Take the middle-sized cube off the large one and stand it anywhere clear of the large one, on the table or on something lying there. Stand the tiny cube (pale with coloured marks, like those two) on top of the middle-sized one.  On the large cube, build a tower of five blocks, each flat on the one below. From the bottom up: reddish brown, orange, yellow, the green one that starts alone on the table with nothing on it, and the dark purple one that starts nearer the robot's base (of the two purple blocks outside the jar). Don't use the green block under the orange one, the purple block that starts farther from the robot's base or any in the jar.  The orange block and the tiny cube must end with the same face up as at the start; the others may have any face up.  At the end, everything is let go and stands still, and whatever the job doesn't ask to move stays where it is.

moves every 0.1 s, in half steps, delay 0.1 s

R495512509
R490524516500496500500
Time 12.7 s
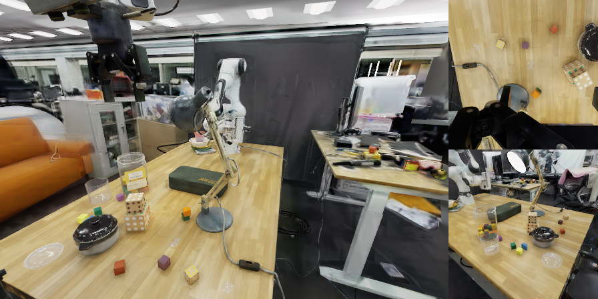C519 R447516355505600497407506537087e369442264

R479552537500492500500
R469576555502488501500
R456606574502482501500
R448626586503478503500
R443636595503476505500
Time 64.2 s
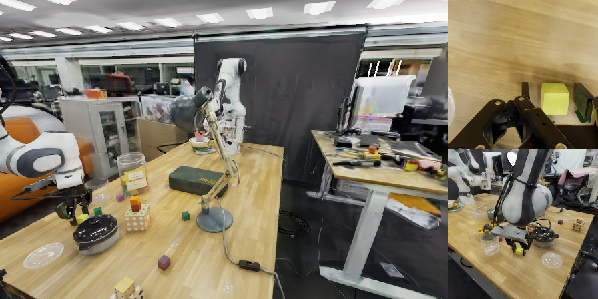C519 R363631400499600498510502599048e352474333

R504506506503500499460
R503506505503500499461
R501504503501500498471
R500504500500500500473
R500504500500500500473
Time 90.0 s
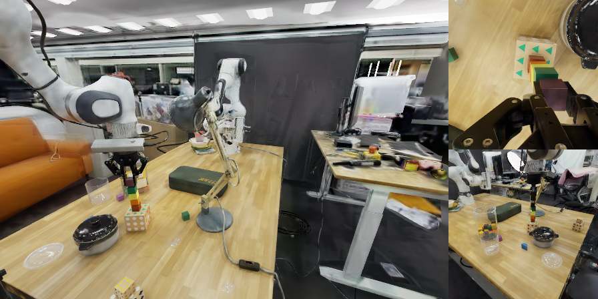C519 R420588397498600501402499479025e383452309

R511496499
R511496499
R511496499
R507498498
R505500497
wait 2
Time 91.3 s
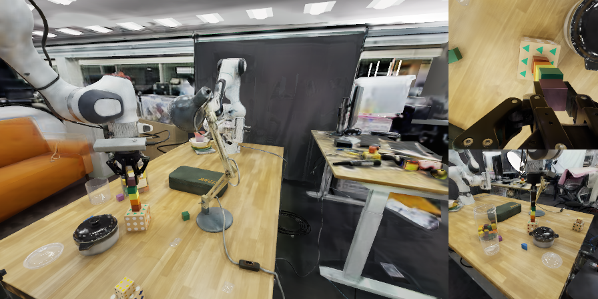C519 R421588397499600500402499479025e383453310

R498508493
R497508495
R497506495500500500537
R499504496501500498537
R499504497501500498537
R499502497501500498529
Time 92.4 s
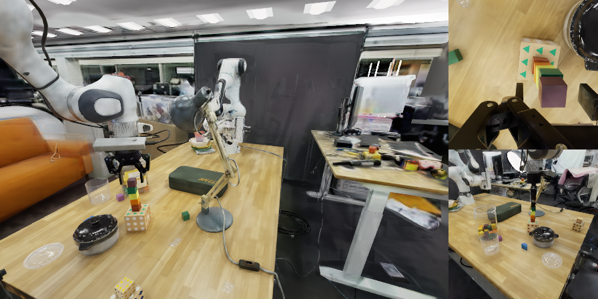C519 R422585397499600500402499479062e383451307

R483384456500500500525
R474396432500500500522
R467416411500500500513
R465444410
R467464417
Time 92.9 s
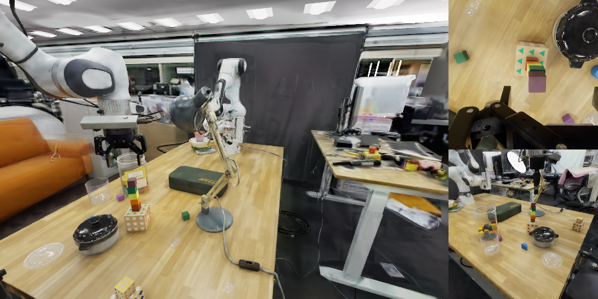C519 R419569390500600499402500479087e379446295

R475480441
R484488461
R489492475
R492494485
R494494487
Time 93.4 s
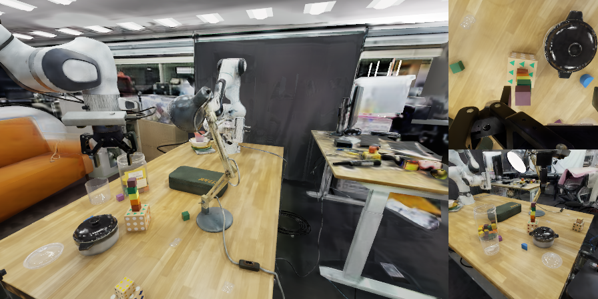C519 R416567384500600499402500479087e377443287

R495494490
R496494492
R497494495
hold
hold
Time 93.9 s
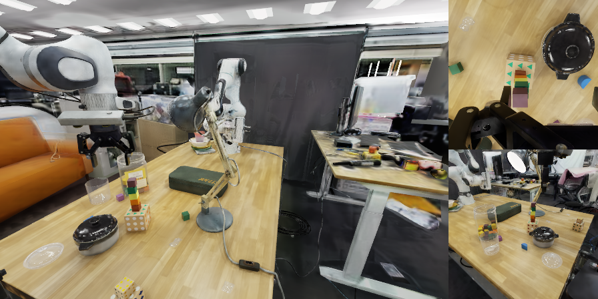C519 R416566382500600500402500479087e377443286

hold
hold
R499502504
hold
hold
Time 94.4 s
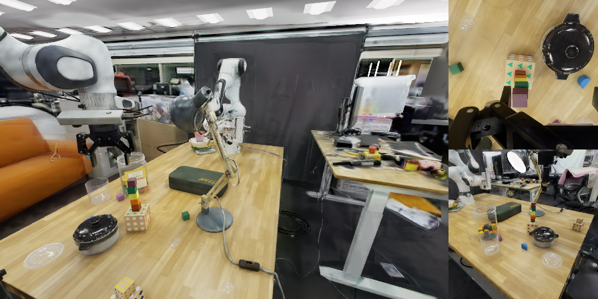C519 R415566382500600500402500479087e377443285

hold
R503502503
R503502503
R501502503
hold
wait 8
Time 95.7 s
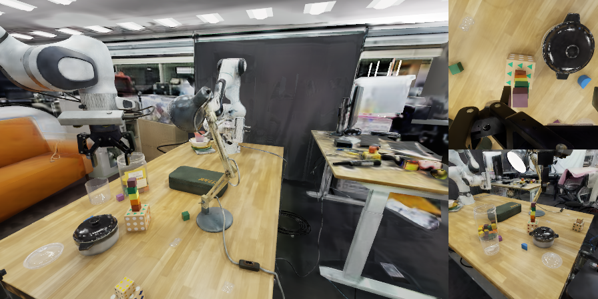C519 R416566382500600500402500479087e377443286

done
